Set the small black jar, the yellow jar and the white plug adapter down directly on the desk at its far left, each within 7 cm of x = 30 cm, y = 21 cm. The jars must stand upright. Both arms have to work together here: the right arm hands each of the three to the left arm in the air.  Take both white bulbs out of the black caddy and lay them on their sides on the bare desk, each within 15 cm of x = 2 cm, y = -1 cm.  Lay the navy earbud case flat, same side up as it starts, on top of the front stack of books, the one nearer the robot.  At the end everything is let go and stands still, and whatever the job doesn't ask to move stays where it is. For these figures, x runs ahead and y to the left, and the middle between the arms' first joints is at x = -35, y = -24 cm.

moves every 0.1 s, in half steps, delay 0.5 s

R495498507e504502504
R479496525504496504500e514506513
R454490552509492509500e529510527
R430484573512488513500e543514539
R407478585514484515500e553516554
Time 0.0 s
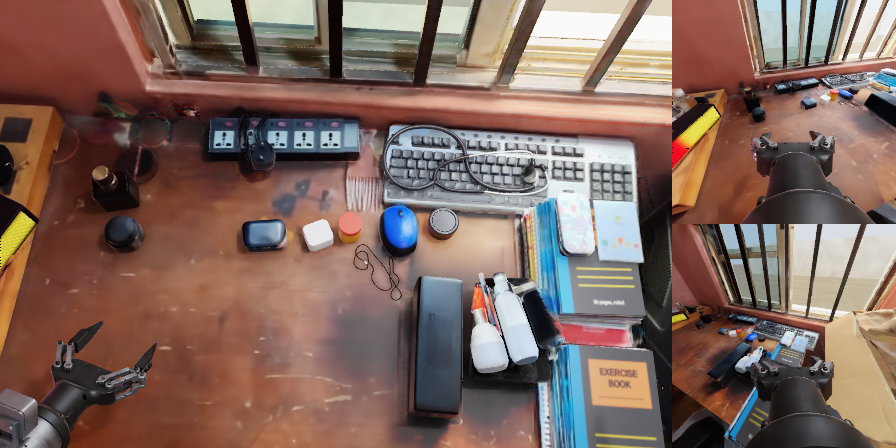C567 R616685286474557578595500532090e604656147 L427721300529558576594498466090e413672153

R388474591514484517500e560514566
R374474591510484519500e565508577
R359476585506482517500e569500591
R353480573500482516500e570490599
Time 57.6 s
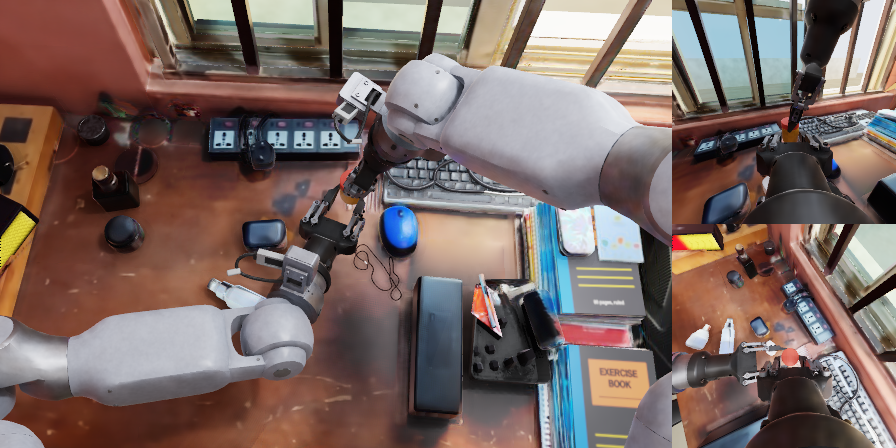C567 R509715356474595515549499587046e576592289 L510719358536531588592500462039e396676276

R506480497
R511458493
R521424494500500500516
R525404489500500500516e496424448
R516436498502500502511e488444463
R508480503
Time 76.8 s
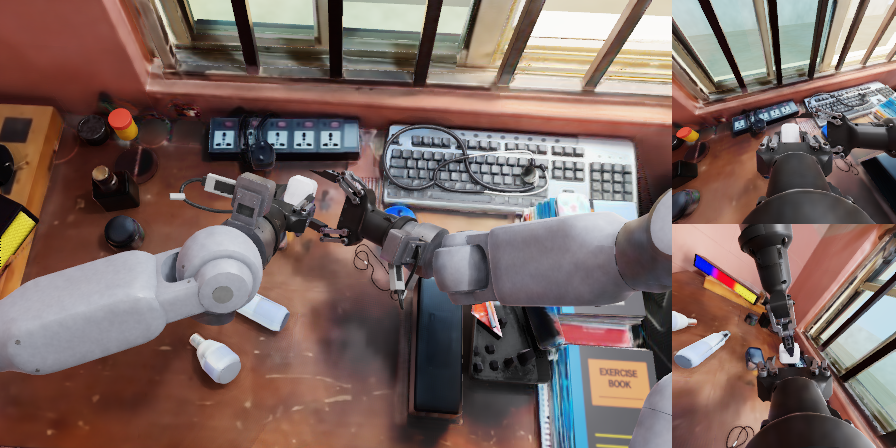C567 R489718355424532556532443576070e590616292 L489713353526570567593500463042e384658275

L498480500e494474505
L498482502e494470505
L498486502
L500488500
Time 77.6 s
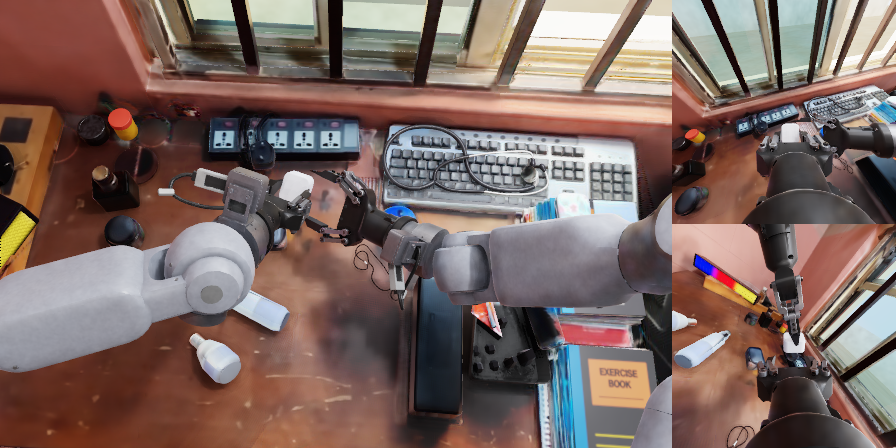C567 R489718355424532556532443576070e591617292 L488706352526570567593500463042e382650275

L498488500
L500490500
L500488500
L498488500
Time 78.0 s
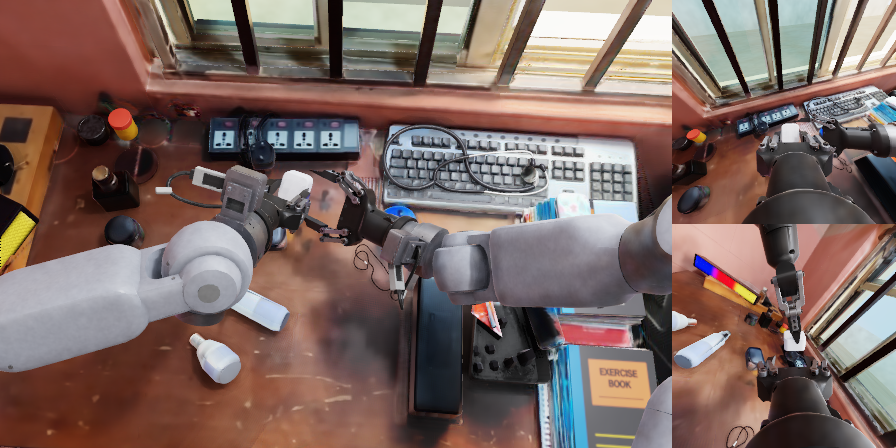C567 R489718355424532556532443576070e591617292 L487705352526570567593500463042e382649275

L498486502
L498488502e498480500
L500492502e498482502
hold
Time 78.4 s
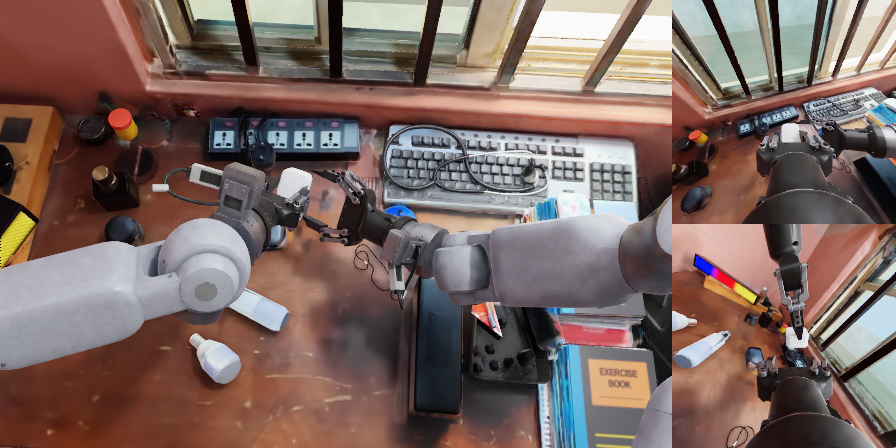C567 R489718355424532556532443576070e591617292 L487703351526570567593500463042e382645276

hold
hold
hold
L493500511500498500490e500502500
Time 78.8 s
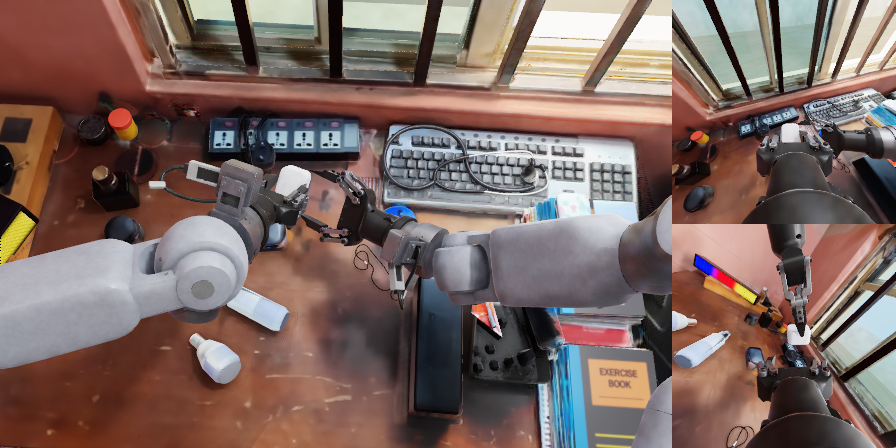C567 R489718355424532556532443576070e591617292 L487701352526569567593500463042e381644276

L470500540500490500490e502508500
L436502578498476500490e504518502
L399506606496464500490e506526501
L369510622494454501490e508532503
L337520623490446499490e510538501
L316532612486442498490e510542499
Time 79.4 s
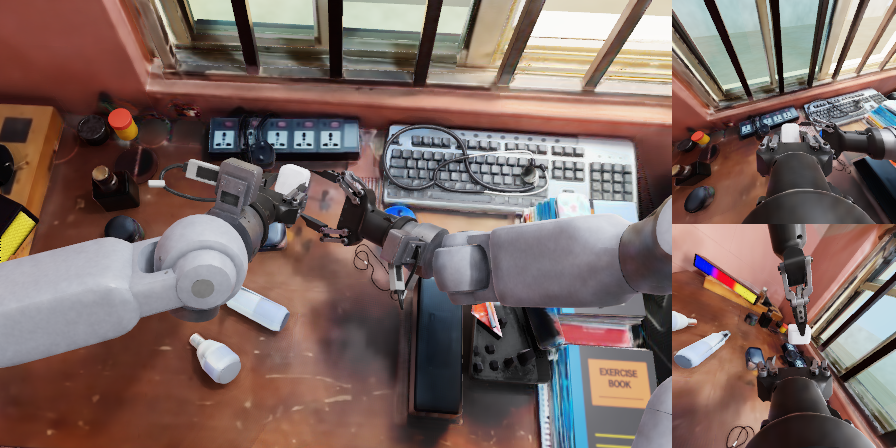C567 R489718355424532556532443576070e591617292 L485700354525569568594500465042e381644276

L295546588481440494490e509546495
L291562558477440493490e509546493
L292576526475442491490e509544491
L312584497475446489490e509542489
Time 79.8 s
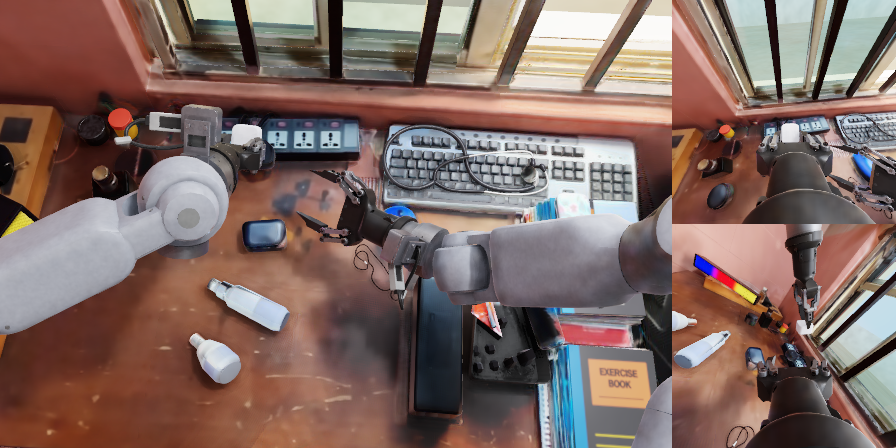C567 R489718355424532556532443576070e591617292 L464702374507572569600500490042e382649276

L332586475475452489490e509538489
L367578463477462489490e509532491
L403564463481470492490e505524493
L445540474489482495490e504514496
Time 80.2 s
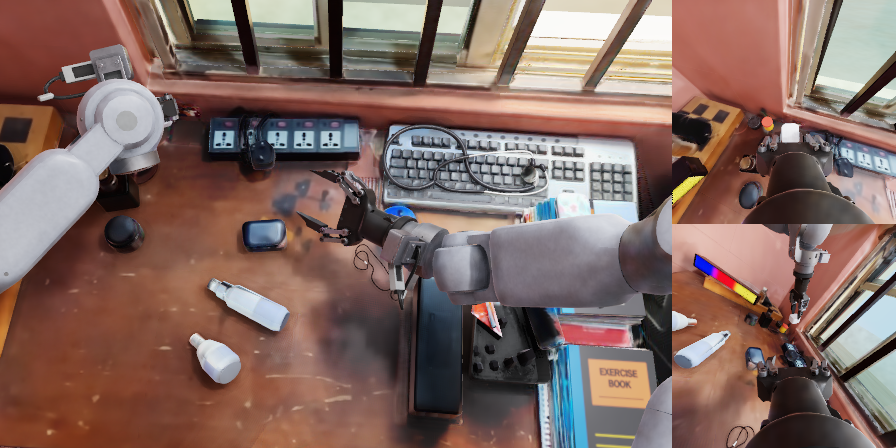C567 R489718355424532556532443576070e591617292 L424712389483581556595498531042e384657275

L481518490496494496490e502508498
L494506497
hold
hold
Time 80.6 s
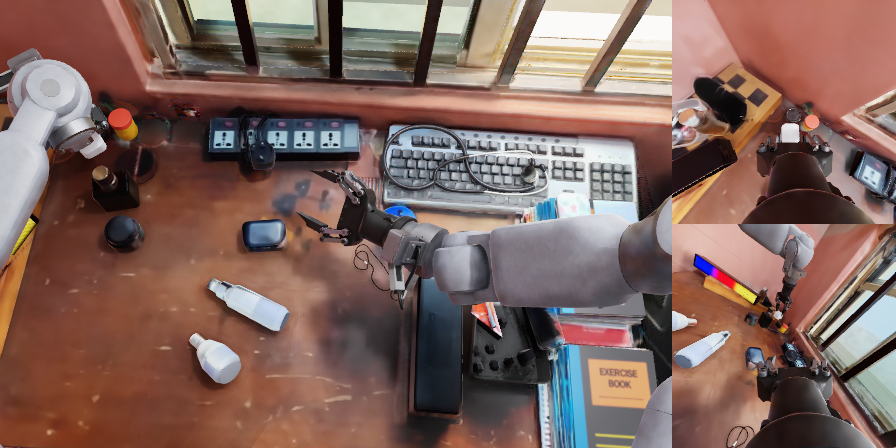C567 R489718355424532556532443576070e591617292 L391729383475591533579500561042e386664273

hold
L500532496489494493490
L500562496480486484490
L496548498484488488490
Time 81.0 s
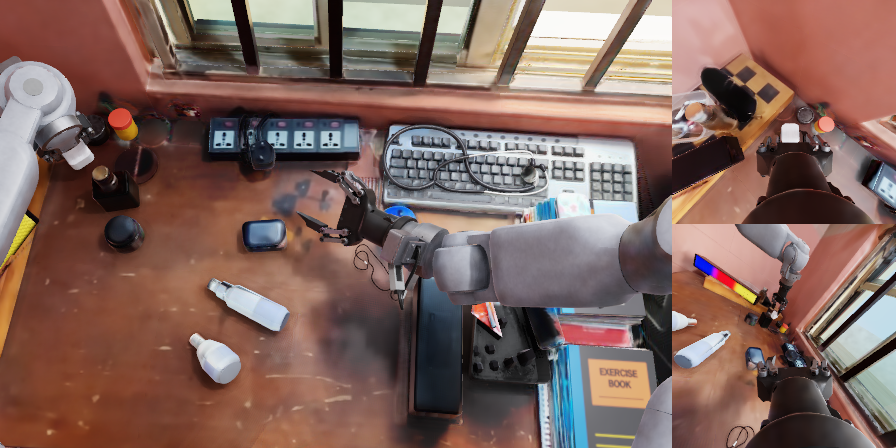C567 R489718355424532556532443576070e591617292 L388731382475592531578500563042e388666274

L490530497493492495490e502474518
L494524499496496496490e493468513
L488514497496498502517
L492504499498500502517
L500502500500500500513
hold
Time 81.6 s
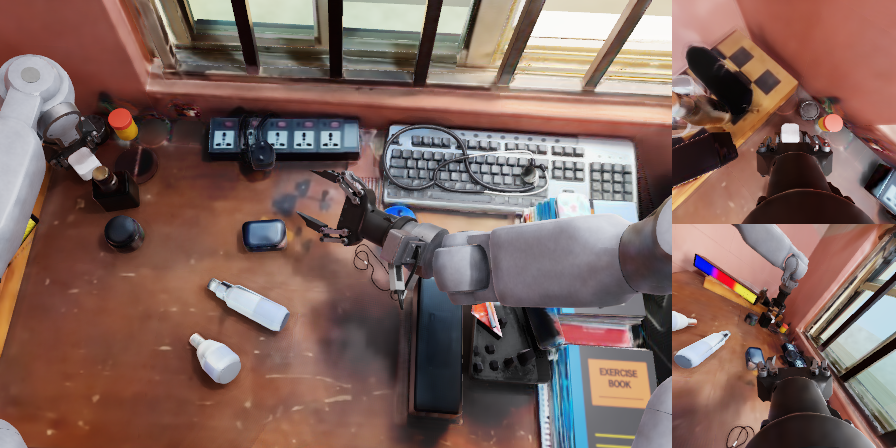C567 R489718355424532556532443576070e591617292 L390740382483596520573499568042e391666278

hold
hold
hold
L498474500
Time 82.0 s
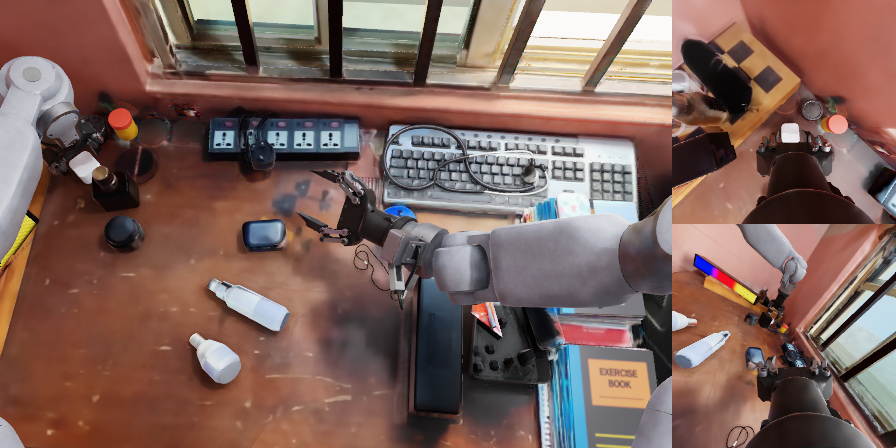C567 R489718355424532556532443576070e591617292 L388742381482597519573500569057e391663279

L498448500
L503414508511508507513
L505396509518514514513e450444471
L509396507522518518508e446436464
L509404505525520521500
L510450501514514513500
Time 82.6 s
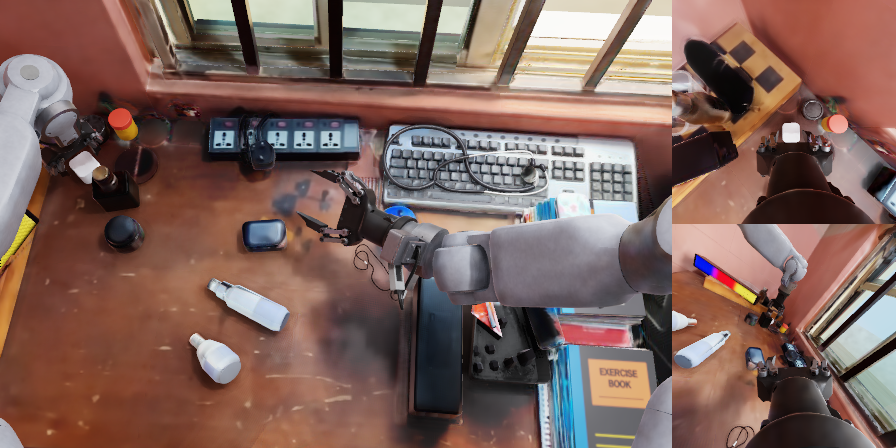C567 R489718355424532556532443576070e591617292 L388740381482597518572501569057e390661278

L512484501504506502500
L502500500
hold
hold
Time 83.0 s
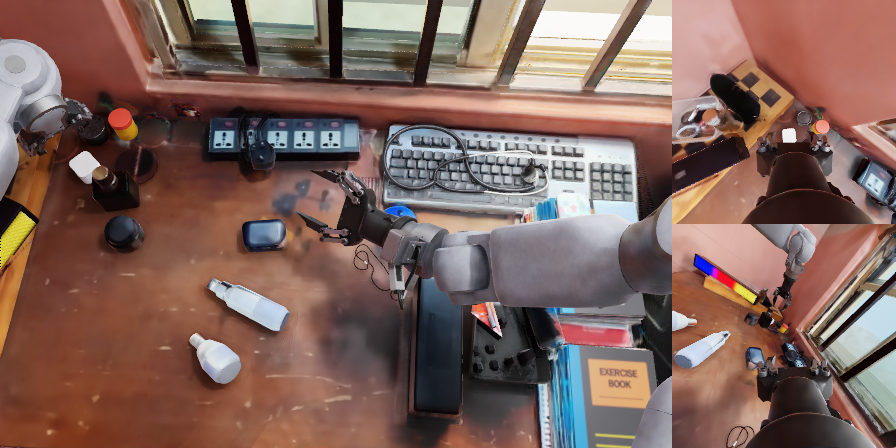C567 R489718355424532556532443576070e591617292 L388720382474591532578500563070e382653274

hold
R498502500500498498500e500498500
R490508501497496494500e498502500
R480514504497492490500e496506502
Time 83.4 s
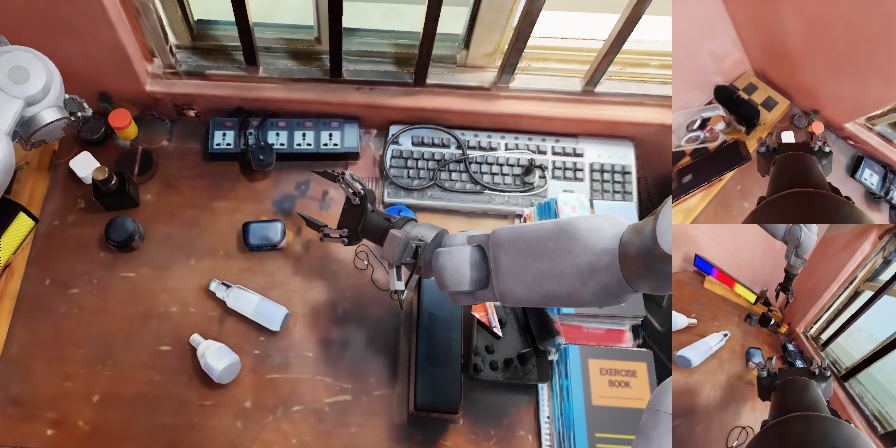C567 R489718355424532556532443576070e591617292 L389716382473589537580500559070e379651271

R473520507494490487500e494510505
R471526507492488483500e493512507
R469528510490488481500e493516507
R471530513486488480500e491518507
R473526511482488480500e489520507
R481520510480492480500e491520507
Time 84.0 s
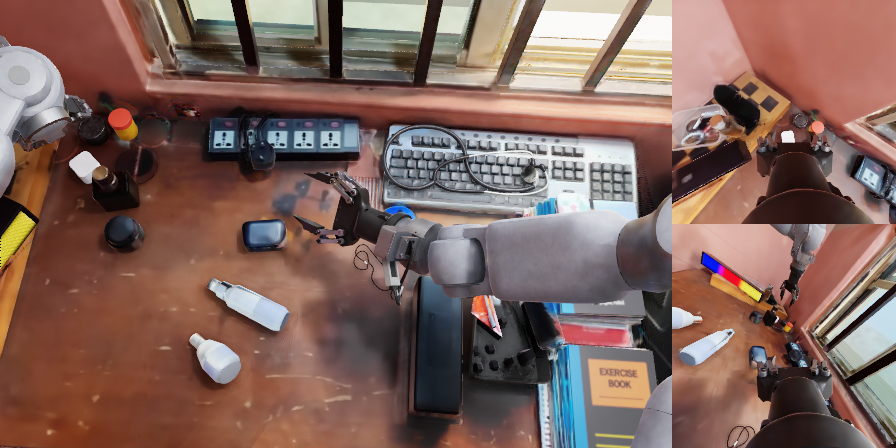C567 R486721354424540551524444579070e591618292 L389716382473589537580500560070e379651271

R487516508478494480500e491522507
R488510499474494483500e489522507
R491500495470496485500e489522507
R495492491468498488500e491520505
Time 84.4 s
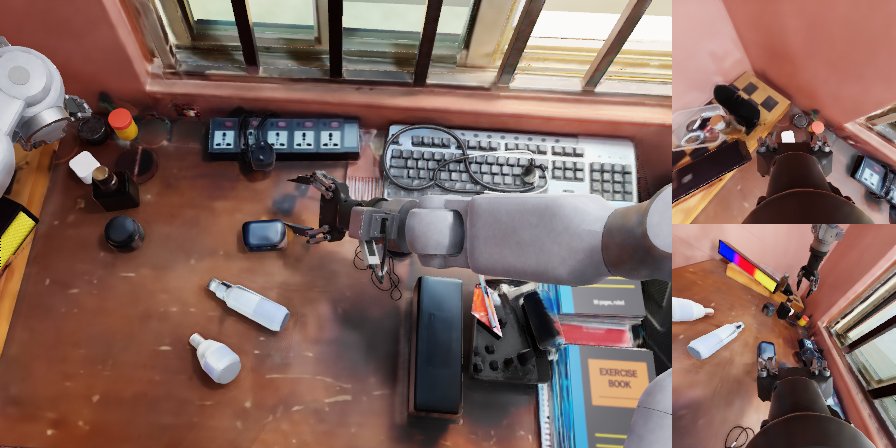C567 R480729355427557537507451587070e589621293 L389716382473589537580500560070e379651271

R494484487471500491500e491518505
R494480483471502495500e493516505
R494478479473502497500e493516505
R494478483478500499500e492514503
